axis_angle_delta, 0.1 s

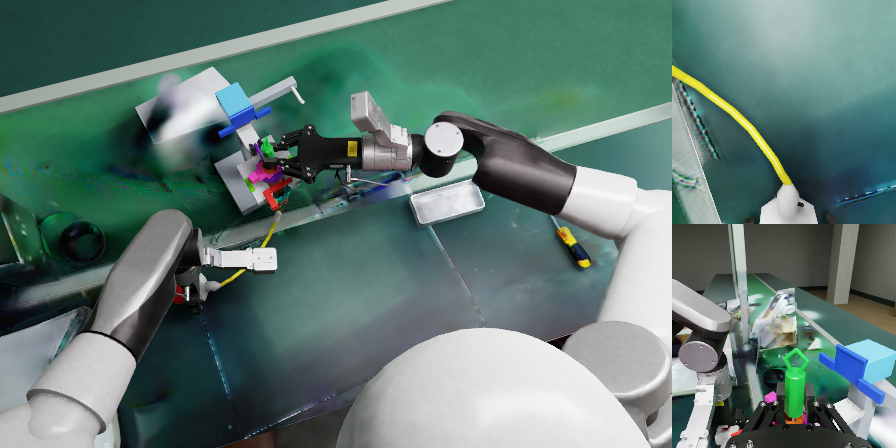R 517 -59 309, 51 86 -1, 86 -51 0, 18. L 478 171 37, 3 10 -99, -91 41 1, 69. Camera 153 50 1059, 28 -17 -95, -52 -86 0

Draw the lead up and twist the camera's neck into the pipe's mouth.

right position: 0.0 0.0 0.0; rotation: 0.21 -0.33 -0.92 0.1; gripper: 0.0
left position: 0.2 0.0 -0.5; rotation: 0.44 -0.85 -0.28 0.2; gripper: 6.9
